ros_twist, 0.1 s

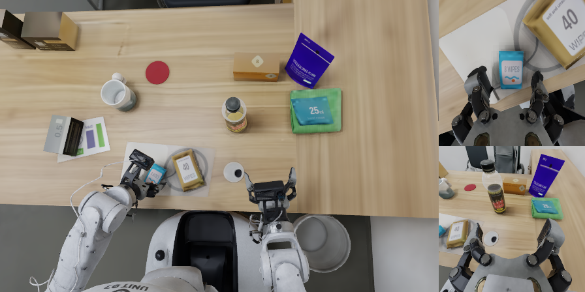R 352 -255 190, 95 11 -30, 12 -99 1, 120. L 326 127 31, 38 -19 -91, -45 -89 0, 85. Camera 305 -200 936, 14 10 -98, 1 -99 -10

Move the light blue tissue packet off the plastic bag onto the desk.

right_twist: {linear: {x: 0.000, y: 0.000, z: 0.000}, angular: {x: 0.00, y: 0.00, z: 0.00}}
right_gripper: {position: 0.120}
left_twist: {linear: {x: 0.012, y: -0.010, z: -0.024}, angular: {x: 0.00, y: 0.00, z: 0.00}}
left_gripper: {position: 0.085}
